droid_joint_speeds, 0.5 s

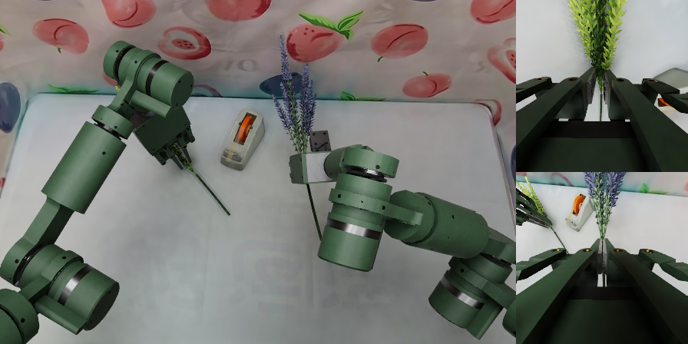R joints 149 -112 33 91 20 -122 -110, 444 -82 167, 45 5 -89, 1 -100 -5, 1. L joints -138 -114 117 -53 -8 98 -71, 564 144 24, 7 -12 -99, 55 -82 14, 11. Camera 59 38 921, 46 -5 -89, -10 -99 0

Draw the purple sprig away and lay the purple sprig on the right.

[0.06, 0.02, 0.12, -0.21, 0.03, -0.02, 0.50, 1.00, 0.00, 0.00, 0.00, 0.00, 0.00, 0.00, 0.00, 1.00]
